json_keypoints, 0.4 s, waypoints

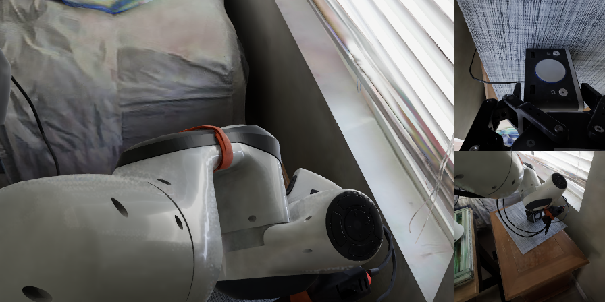R 472 15 68, -12 58 -81, -98 -22 -1, 87. Camera 299 -505 788, 18 71 -69, 97 -25 0
{"arm": {"points": [486.8, -54.2, 165.1, 524.0, 26.5, 68.4, 419.8, 3.2, 67.7]}}

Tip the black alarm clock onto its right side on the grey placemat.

{"arm": {"points": [491.3, -90.4, 233.6, 528.2, -10.0, 136.5, 424.1, -33.5, 136.2]}}
